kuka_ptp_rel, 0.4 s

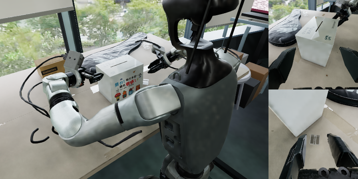R joints -31 -61 15 0 40 37 38, 342 -177 82, 55 57 -61, 73 -69 0, 38. L joints -48 61 -20 15 -49 19 -62, 348 114 176, 35 -90 -26, -93 -36 1, 81. Camera -209 359 537, 62 -50 -60, -62 -78 0

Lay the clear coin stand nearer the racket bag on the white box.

R: PTP_REL {A1 1.75, A2 2.88, A3 1.72, A4 -0.99, A5 1.11, A6 -0.14, A7 -7.31}
R: GRIP(49.6)
L: GRIP(81.5)
